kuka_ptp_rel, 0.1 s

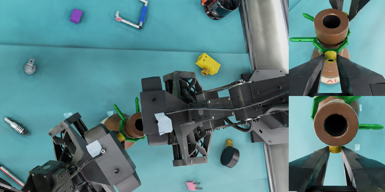R joints 5 6 8 -1 65 7, -52 -52 154, -1 19 -98, 100 1 -1, 13. L joints -29 5 31 -99 -51 63, -74 25 151, 43 -76 -50, -86 -50 2, 13. Camera -114 199 696, 19 -38 -90, -9 -92 37

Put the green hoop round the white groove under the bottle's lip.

R: GRIP(0.0)
L: PTP_REL {A1 0.72, A2 -0.72, A3 0.94, A4 1.44, A5 1.85, A6 -0.20}
L: GRIP(0.0)
